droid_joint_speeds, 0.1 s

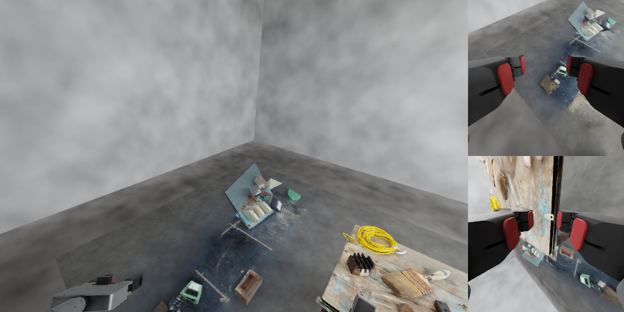R joints 103 -91 41 85 -36 -95 -2, 560 -464 7, 52 -48 -71, -52 48 -71, 67. L joints -82 -95 102 -102 20 50 -19, 702 437 -8, 74 4 -67, 2 -100 -3, 106. Torso joints 542. Base. Camera 121 1 824, 92 -2 -40, 0 -100 3

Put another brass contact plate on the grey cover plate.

[-0.09, -0.01, -0.04, 0.01, -0.02, -0.02, 0.08, 0.83, 0.00, 0.00, 0.00, 0.00, 0.00, 0.00, 0.00, 0.00, 0.000, 0.000, 0.000, 0.00]
